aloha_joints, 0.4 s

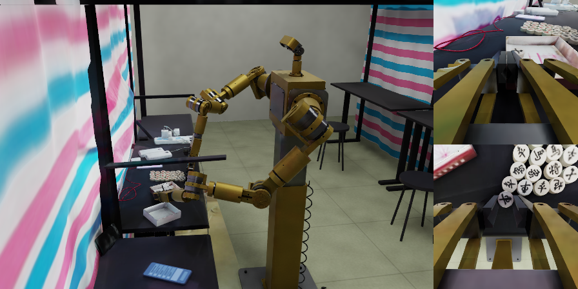R joints -26 102 49 -48 20 98 52, 478 -26 28, 25 0 -97, 0 -100 0, 23. L joints 49 81 -85 -57 -66 57 63, 628 147 25, 41 -83 -38, -89 -45 1, 1. Camera 517 1775 860, -10 -93 -34, -99 11 0
[0.847, 1.410, -1.481, -0.990, -1.146, 1.000, 1.092, 0.01, -0.460, 1.780, 0.851, -0.844, 0.347, 1.708, 0.913, 0.26]

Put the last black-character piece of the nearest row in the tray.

[0.847, 1.410, -1.481, -0.990, -1.146, 1.000, 1.092, 0.00, -0.443, 1.712, 0.803, -0.984, 0.427, 1.601, 0.636, 0.15]
